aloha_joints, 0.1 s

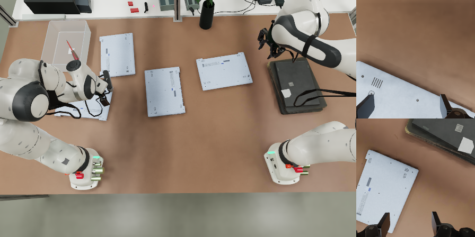R joints 25 -16 -10 -129 -2 113 76, 452 -405 341, 0 0 -100, -85 -52 0, 62. L joints -28 5 13 -159 -20 163 78, 366 445 53, -4 -6 -100, -95 -32 6, 89. Camera -151 20 1221, 31 0 -95, -3 -100 -1
[-0.491, 0.084, 0.227, -2.767, -0.352, 2.840, 1.360, 1.00, 0.437, -0.279, -0.171, -2.251, -0.030, 1.971, 1.326, 0.70]

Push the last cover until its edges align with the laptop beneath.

[-0.517, 0.099, 0.170, -2.805, -0.355, 2.930, 1.486, 1.00, 0.437, -0.279, -0.171, -2.251, -0.030, 1.971, 1.326, 0.70]
